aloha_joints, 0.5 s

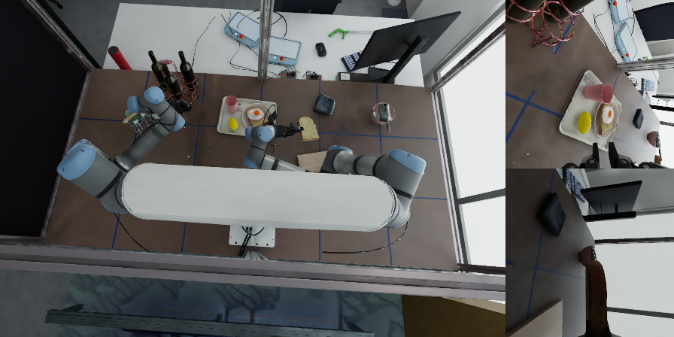R joints 27 -29 74 -158 63 62, 504 -238 224, 24 -94 -24, 6 -23 97, 15. L joints -66 -113 -108 41 133 71, 568 393 283, 37 -65 -67, 33 -58 74, 17. Camera -143 13 1584, 28 1 -96, 5 -100 1
[-1.144, -1.966, -1.877, 0.710, 2.328, 1.238, 0.20, 0.469, -0.513, 1.297, -2.760, 1.102, 1.087, 0.17]

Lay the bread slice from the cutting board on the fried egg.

[-1.144, -1.966, -1.877, 0.710, 2.328, 1.238, 0.20, 0.451, -0.474, 1.185, -2.552, 1.004, 0.963, 0.17]
